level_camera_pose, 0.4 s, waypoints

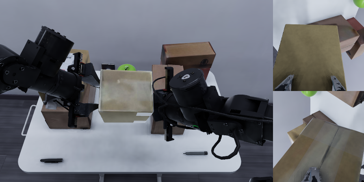R 45 453 356, -49 57 66, 3 77 -64, 0. L -86 440 356, 53 77 36, 1 -42 91, 44. Camera 698, 2 76 65, 100 -2 0
R511613339451557566503577436000 L479610339553577536501458591044

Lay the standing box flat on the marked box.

R512602345440549564502580440000 L488602345563557553503430571045
